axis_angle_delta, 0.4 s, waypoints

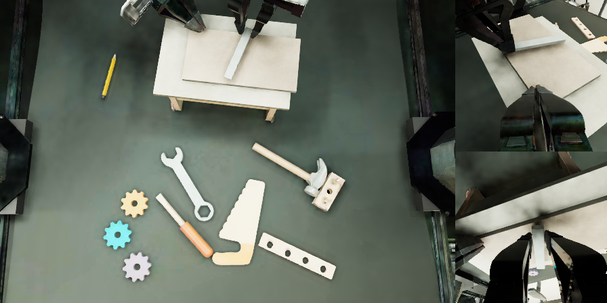R 208 -50 167, -22 10 -97, -44 -90 0, 14. L 226 35 154, -55 -74 -38, -80 59 0, 0. Camera -113 -10 711, 20 -1 -98, -1 -100 1

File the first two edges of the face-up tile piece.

right position: 0.1 0.1 1.3; rotation: 1.00 0.01 0.09 0.2; gripper: 0.0
left position: -0.3 0.0 -0.6; rotation: 0.65 0.63 0.42 0.7
